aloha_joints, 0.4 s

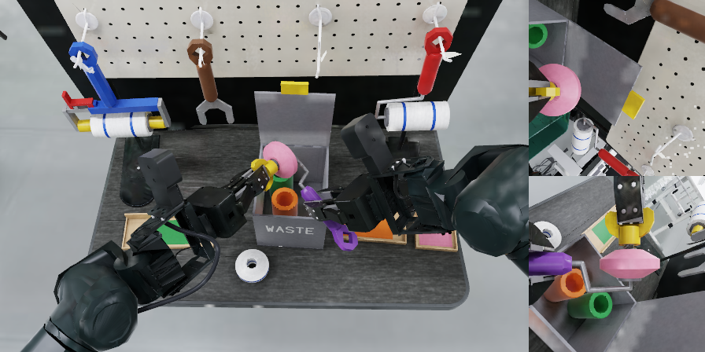R joints -36 -37 43 -101 -60 58 9, 494 -51 198, 33 66 -68, 74 -62 -24, 22. L joints -10 33 -32 -109 68 19 10, 517 46 250, 75 -62 -24, -43 -72 54, 8. Camera 145 -1 865, 52 5 -85, 1 -100 -5
[-0.167, 0.574, -0.554, -1.897, 1.193, 0.336, 0.182, 0.08, -0.632, -0.645, 0.753, -1.759, -1.050, 1.013, 0.149, 0.21]

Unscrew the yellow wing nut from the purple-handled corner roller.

[-0.029, 0.355, -0.327, -1.863, 1.792, 0.351, 0.401, 0.00, -0.632, -0.645, 0.752, -1.759, -1.050, 1.013, 0.149, 0.00]
